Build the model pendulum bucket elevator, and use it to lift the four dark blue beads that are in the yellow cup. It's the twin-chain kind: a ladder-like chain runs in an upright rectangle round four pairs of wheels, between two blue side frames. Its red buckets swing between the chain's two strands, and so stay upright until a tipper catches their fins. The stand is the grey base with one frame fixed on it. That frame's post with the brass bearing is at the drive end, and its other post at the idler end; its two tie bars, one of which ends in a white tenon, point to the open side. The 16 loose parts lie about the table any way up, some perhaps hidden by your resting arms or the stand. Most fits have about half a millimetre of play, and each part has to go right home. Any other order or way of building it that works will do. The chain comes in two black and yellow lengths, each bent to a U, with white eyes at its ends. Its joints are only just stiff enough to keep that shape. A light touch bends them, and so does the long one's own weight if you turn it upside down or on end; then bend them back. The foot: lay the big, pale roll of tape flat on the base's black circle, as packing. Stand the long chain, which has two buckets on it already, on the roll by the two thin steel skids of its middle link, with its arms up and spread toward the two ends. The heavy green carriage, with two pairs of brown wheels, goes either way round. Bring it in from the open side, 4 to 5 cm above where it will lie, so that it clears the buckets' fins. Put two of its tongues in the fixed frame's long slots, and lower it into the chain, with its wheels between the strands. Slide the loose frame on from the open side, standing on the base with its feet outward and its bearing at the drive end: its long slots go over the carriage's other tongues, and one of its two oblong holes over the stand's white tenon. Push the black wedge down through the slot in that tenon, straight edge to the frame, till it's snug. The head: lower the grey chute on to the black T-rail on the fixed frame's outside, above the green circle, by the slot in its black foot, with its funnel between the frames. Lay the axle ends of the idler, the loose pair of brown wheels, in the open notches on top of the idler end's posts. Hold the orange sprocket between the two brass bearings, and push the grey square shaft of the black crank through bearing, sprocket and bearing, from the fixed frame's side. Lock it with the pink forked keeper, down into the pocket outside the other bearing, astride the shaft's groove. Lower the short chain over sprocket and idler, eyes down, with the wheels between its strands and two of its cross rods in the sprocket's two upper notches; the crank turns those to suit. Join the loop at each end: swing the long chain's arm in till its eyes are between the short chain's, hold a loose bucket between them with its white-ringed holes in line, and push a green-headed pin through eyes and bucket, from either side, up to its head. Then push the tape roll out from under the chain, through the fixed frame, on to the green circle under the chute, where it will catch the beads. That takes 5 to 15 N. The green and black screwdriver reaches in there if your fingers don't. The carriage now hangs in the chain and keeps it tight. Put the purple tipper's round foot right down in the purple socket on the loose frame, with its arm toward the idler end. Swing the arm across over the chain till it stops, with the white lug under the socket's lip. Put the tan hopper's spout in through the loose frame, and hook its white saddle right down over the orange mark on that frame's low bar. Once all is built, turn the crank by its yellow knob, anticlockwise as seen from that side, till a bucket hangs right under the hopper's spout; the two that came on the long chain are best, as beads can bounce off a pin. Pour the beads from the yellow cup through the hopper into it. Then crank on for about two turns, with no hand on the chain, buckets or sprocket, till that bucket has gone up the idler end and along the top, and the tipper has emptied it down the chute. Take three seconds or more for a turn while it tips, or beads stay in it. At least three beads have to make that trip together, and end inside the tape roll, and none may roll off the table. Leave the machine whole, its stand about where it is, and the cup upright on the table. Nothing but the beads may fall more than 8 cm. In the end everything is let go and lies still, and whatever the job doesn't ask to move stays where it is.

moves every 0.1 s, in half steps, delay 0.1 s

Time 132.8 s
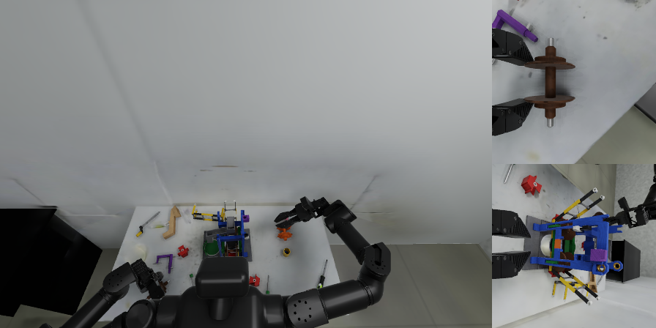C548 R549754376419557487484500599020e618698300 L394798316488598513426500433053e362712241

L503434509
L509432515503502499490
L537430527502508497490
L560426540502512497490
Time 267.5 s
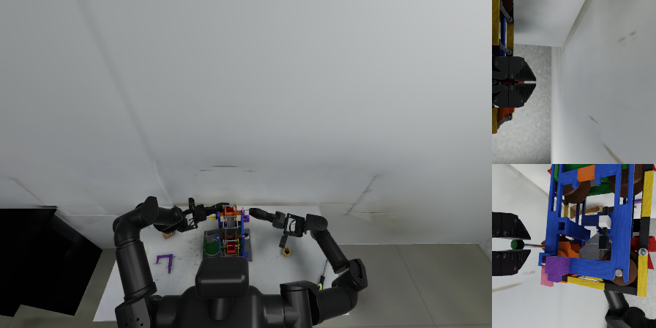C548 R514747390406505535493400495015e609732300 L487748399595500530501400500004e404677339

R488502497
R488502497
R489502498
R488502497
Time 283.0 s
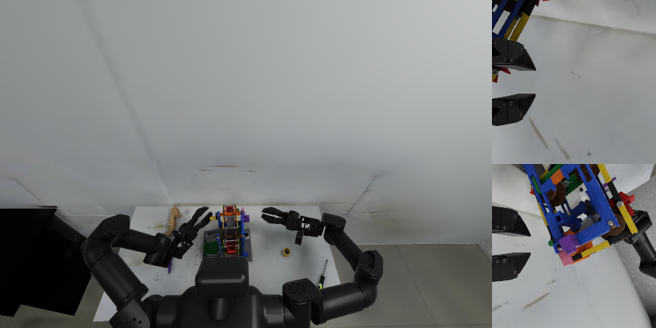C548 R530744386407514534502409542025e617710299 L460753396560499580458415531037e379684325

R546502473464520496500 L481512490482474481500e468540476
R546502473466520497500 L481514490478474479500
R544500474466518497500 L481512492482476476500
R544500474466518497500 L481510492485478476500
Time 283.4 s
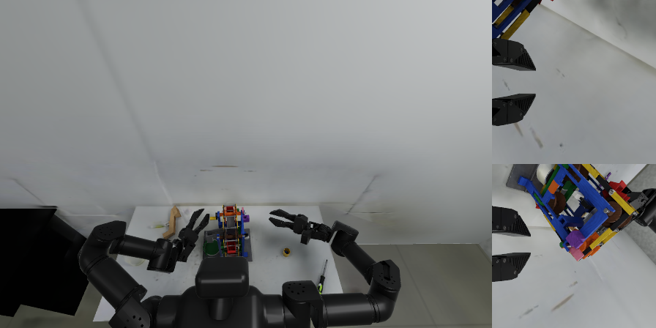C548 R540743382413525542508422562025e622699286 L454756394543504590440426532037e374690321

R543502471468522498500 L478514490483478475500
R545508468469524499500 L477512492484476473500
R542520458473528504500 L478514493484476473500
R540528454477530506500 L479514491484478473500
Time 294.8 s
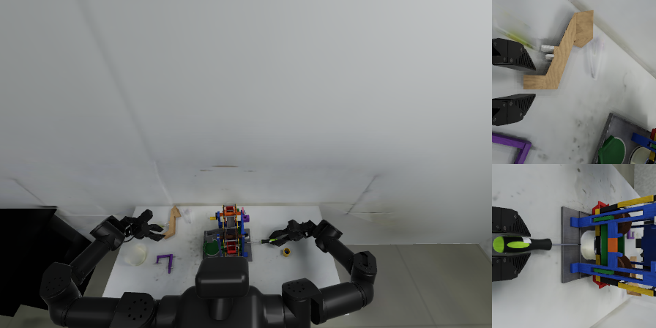C548 R545797370424565495494500600025e616715299 L390793379541588524549500413037e356706286

R487504498
R486504500
R485504497
R487504498
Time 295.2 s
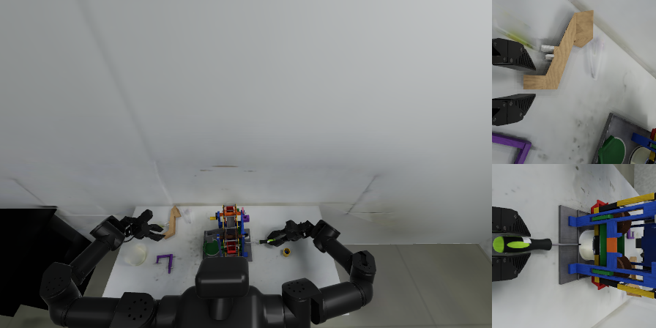C548 R543798370424565495494500600025e616715300 L390793379541588524549500413037e356706286

R494502498
R497502501
R498500499
hold
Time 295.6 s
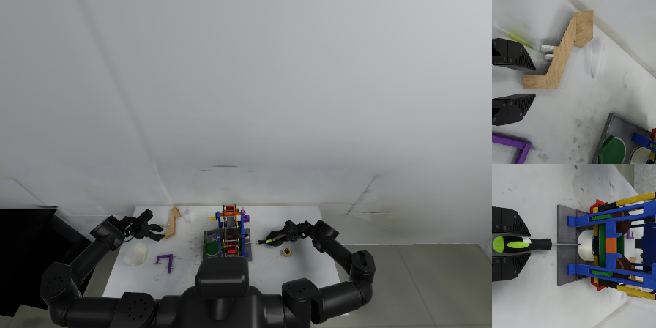C548 R542799370424565495493500600025e615716300 L390793379541588524549500413037e356706286

hold
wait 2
R493502500
R484502502
R478500500
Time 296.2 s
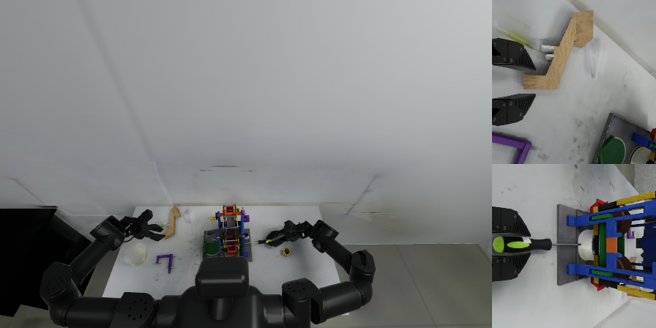C548 R541799370425565495494500600025e615716300 L390793379541588524549500413037e356706286

R477498499
R477500499
R478500497
R474498495
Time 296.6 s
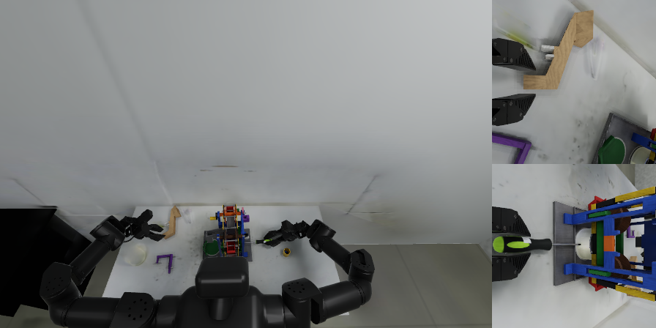C548 R538799370425566495494500600025e615716301 L390793379541588524549500413037e356706286

R470496495
R468496494
R470498495
R470498495
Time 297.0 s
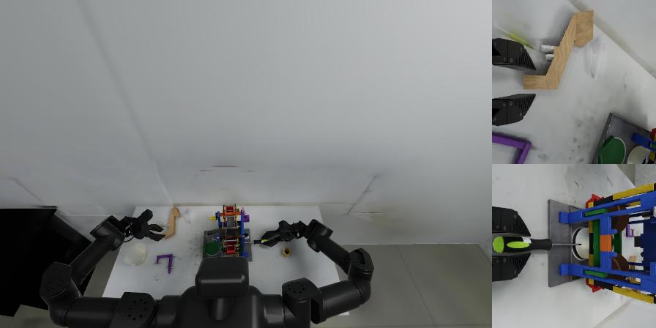C548 R535799370425566496494500600025e615716302 L390793379541588524549500413037e356706286

R471496493
R473496494
R473498494
R473498494
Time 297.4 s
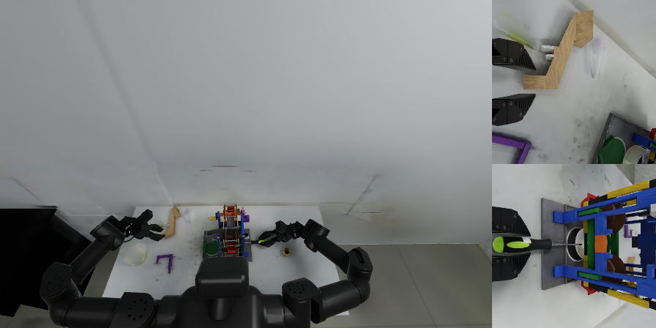C548 R531799370425566495494500600025e614717302 L390793379541588524549500413037e356706286

R473496494
R470496495
R472498496
R473498494
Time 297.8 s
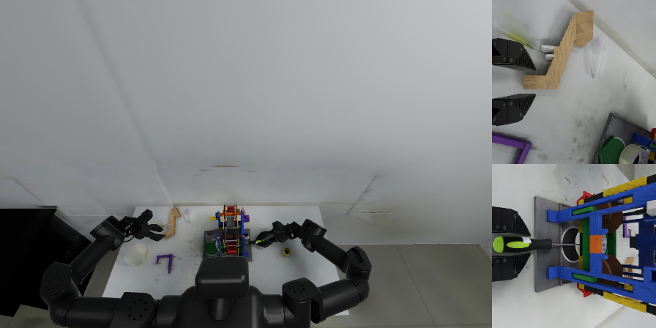C548 R527799369425566495494500600025e614717303 L390793379541588524549500413037e356706286

R473498494
R473496494
R471496493
R471496493
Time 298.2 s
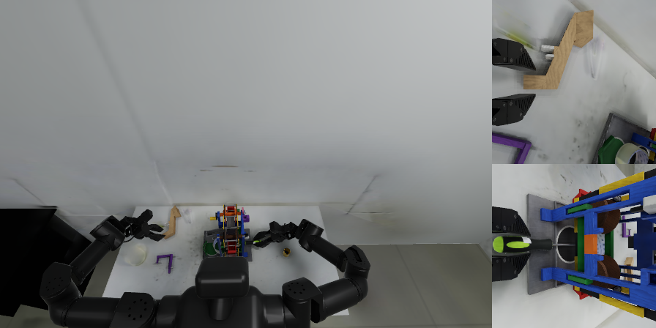C548 R522799369425566496494500600025e613718304 L390793379541588524549500413037e356706286

R469496492
R471496493
R471496493
R476498496
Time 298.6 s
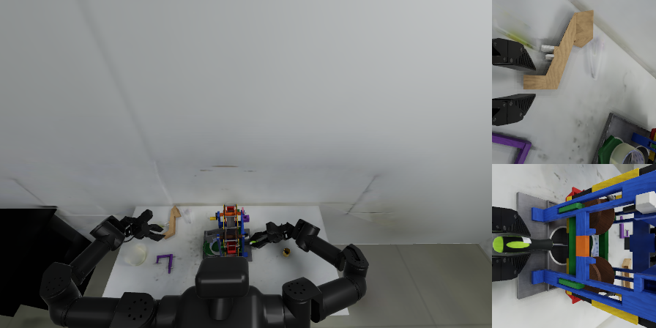C548 R518799368425566495494500600025e612719305 L390793379541588524549500413037e356706286

R478498497
R483498496
R485498497e497512498
R484500499
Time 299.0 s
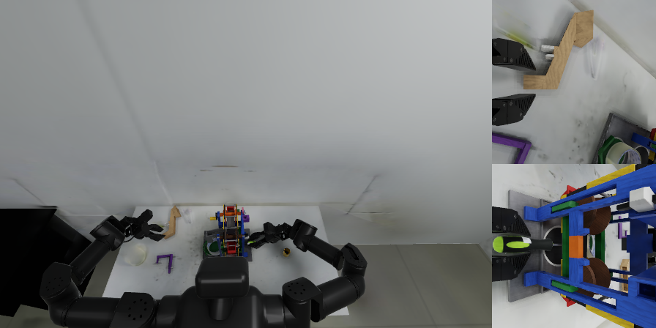C548 R514799368425566495494500600025e612719306 L390793379541588524549500413037e356706286

R483498496
R484500495
R483498496
R483498496
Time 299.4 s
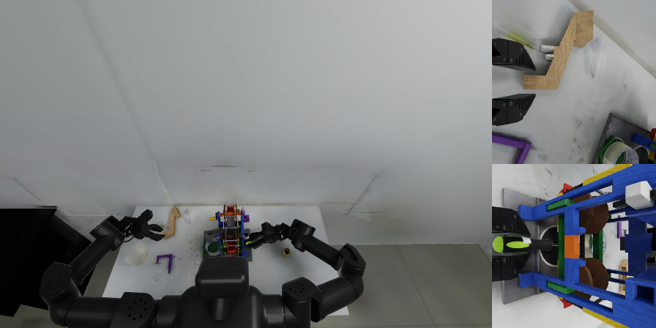C548 R512799367425566495494500600025e611721306 L390793379541588524549500413037e356706286

R489498498
R489496498
R491496496
R491496496
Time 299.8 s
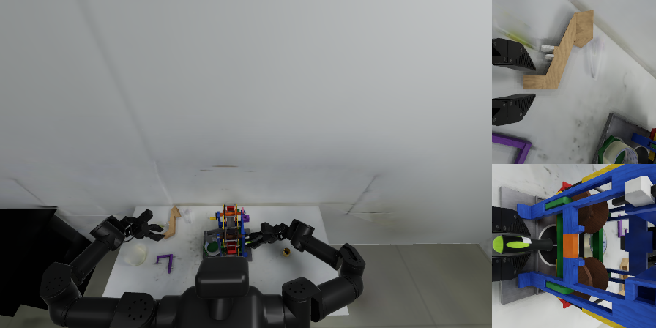C548 R511799368425566496494500600025e611721307 L390793379541588524549500413037e356706286

R491496496
R492496495
R492496495
R492496495
R492496495
R518496498 L507514504
R543496500 L513528509
R563504506 L519536508
R572506511 L518536505
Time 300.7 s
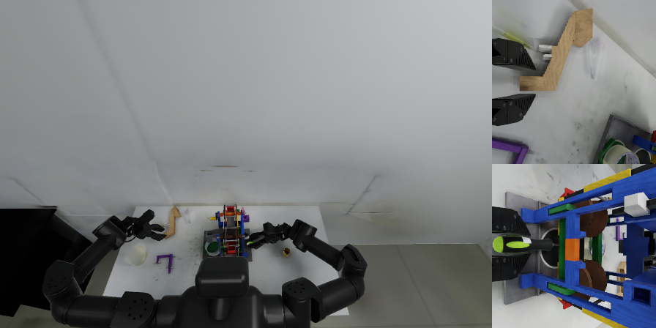C548 R514798367424565494492500600025e612720306 L391795380541588524549501413037e356706287

R572504511 L517536507
R572504511 L517536507
R572504511 L509524501
R570504510 L504512498
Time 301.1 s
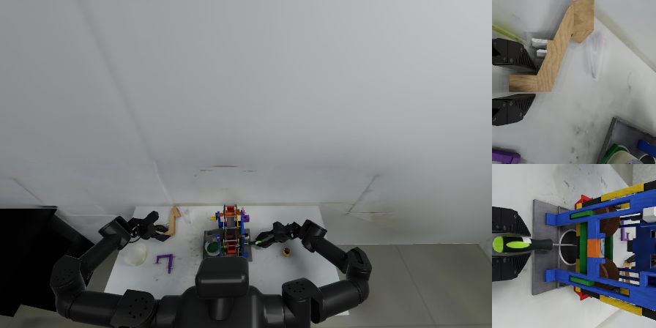C548 R528798368424565494492500600025e614718302 L395802382541588524549501413037e358708291

R572502511
R570500510
R570494510
R570490510
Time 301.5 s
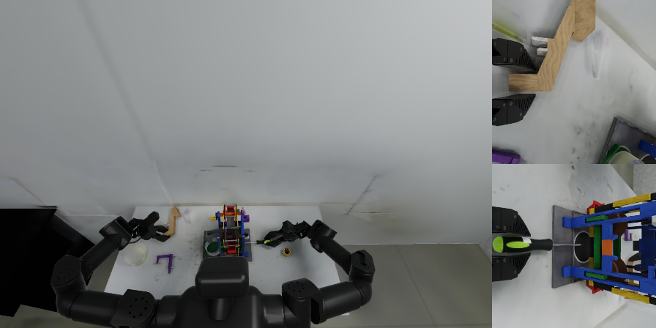C548 R540798369424565494492500600025e616716300 L395803382541588524549501413037e358708292

R572484504500510500490
R572478497503516499490
R566474479502526497490
R558468466501534498490
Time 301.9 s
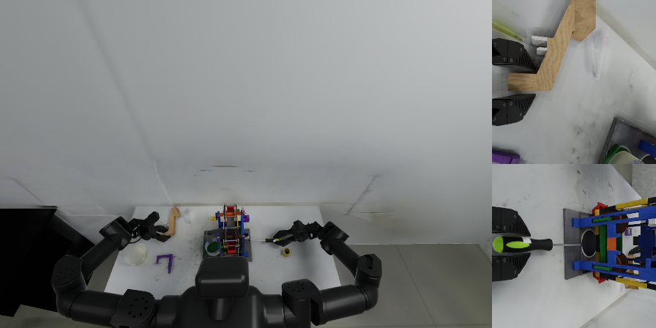C548 R553794370424564501500499600025e618710294 L395803382541588524549500413037e358708292

R554468454501538498490
R553470451501538498490
R547470450501538498490
R548472453501538498490
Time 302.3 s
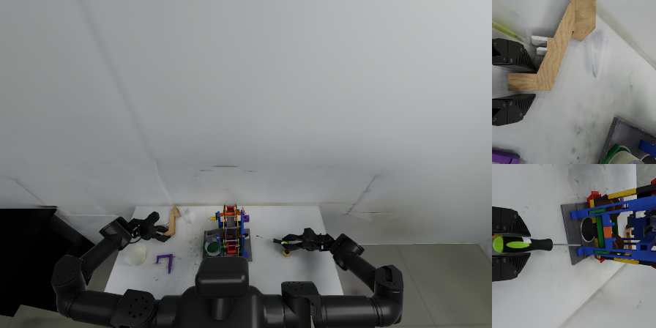C548 R562786363427564523527496596025e622694279 L395803382541588524549500413037e358708292

R546474451501538498490
R548476453501538498490
R545484453498538499490
R543494456497538501490
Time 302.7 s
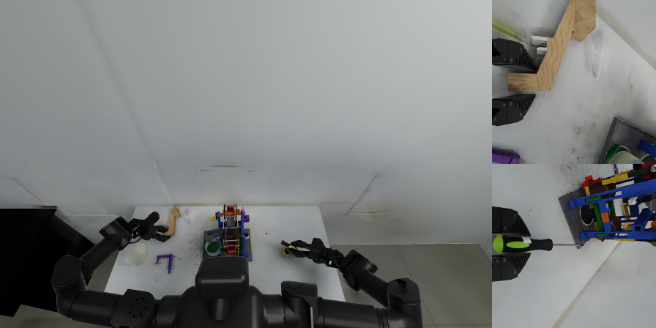C548 R571780355436564544552494585025e620679267 L395803382541588524549500413037e358708292

R537504455497538501490
R536512457497540501490
R533516457497540501490
R533518457496538502490
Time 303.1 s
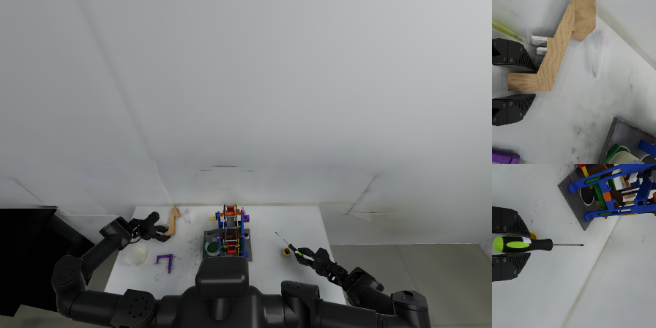C548 R578781348450563559573494568025e617672260 L395803382541588524549500413037e358708292

R531520456496538502490
R533520457497538501490
R530518458496538502490
R532516459496538502490
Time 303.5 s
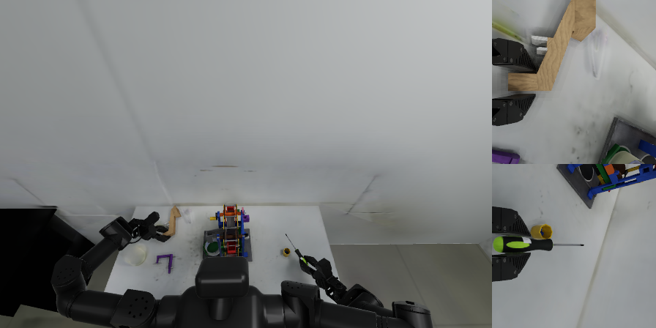C548 R584784340467564570589496545025e616670256 L395803382541588524549500413037e358708292

R531516460497538501490
R531518460497538501490
R529518459498538503490
R529518459498538503490
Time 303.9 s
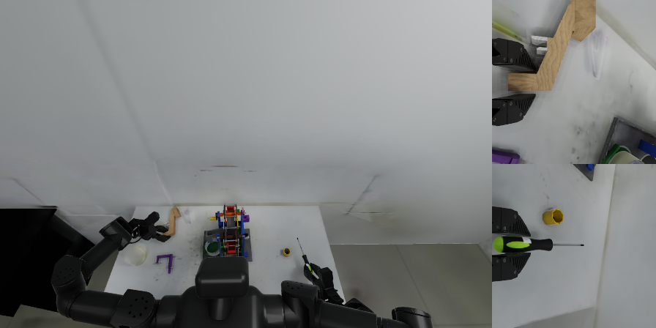C548 R591787333487564575598497519025e615671254 L395803382541588524549500413037e358708292

R529518459499538502490
R527516463499538502490
R525518462498538503490
R525518462498538503490
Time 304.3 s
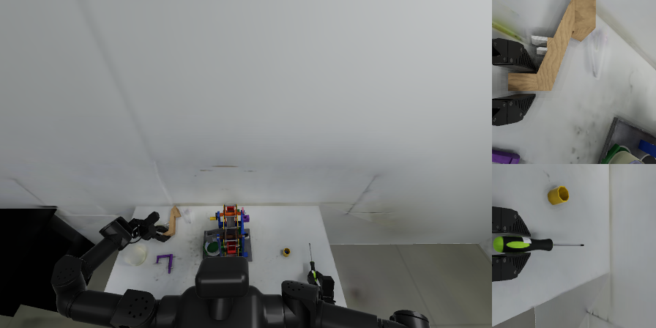C548 R597790325508565576600498491025e617676252 L395803382541588524549500413037e358708292

R526516464499534502490
R521514471499528502490
R518512476499524502490
R510506485499514502490
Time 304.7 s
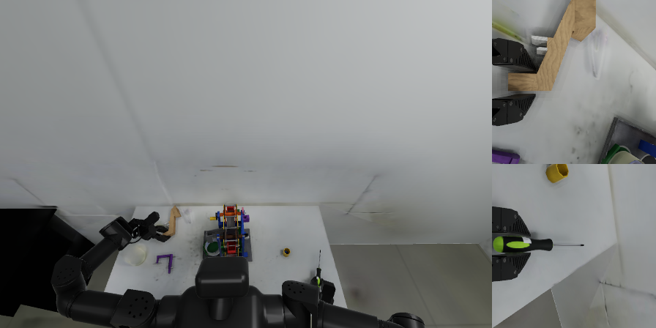C548 R602793319524566572595500469025e618682251 L395803382541588524549500413037e358708292

R508504488500510500490
R512504489500512500490
R510506488500512500490
R512506489498510499490
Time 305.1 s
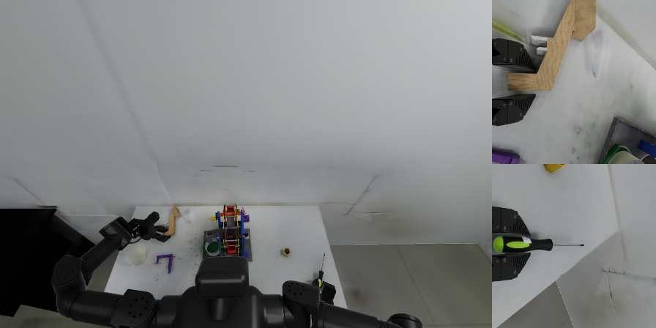C548 R604794316530566569592500460025e618685251 L395803382541588524549500413037e358708292

R509506489498510499490
R512504489500510500490
R508504491500510500490
R508504491
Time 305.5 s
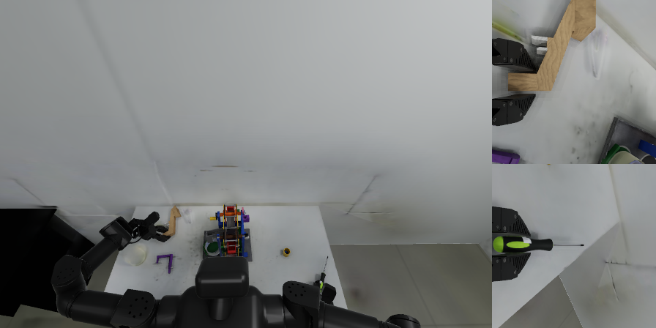C548 R605795315534566567589501455025e618687251 L395803382541588524549500413037e358708292

R504502498
hold
hold
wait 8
R500510500499498502490 L500498500500502500463
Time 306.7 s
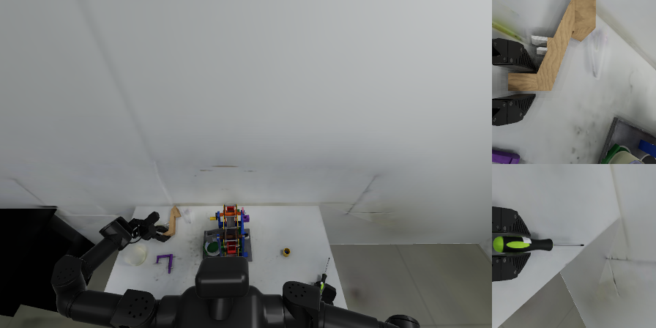C548 R606795314536566566588500452025e618688251 L395803382541588524549500413037e358708292

R498520499 L500498500500502500463
R497522501496498502490 L500500500500500500472
R497520501 L500500500500500500475
R496514502 L500500500500500500475
